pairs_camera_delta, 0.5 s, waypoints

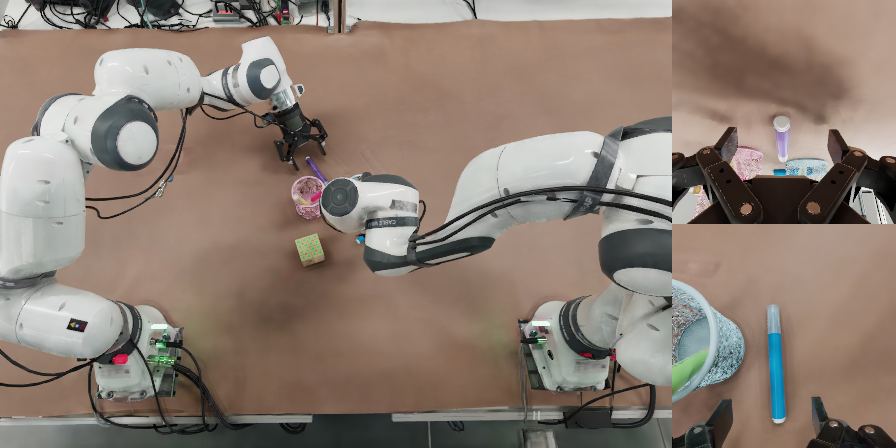R 74 14 1032, 19 18 97, 68 69 -26, 66. L -71 -180 1159, 37 78 50, 83 -52 19, 85. Camera 1038, -1 -35 -94

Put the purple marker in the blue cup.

R: position x=+0 y=+0 z=+1 rotation rx=+0.4 ry=+0.0 rz=-0.3 grip=+1 | L: position x=+0 y=+0 z=-4 rotation rx=-0.3 ry=+0.2 rz=+0.2 grip=+1
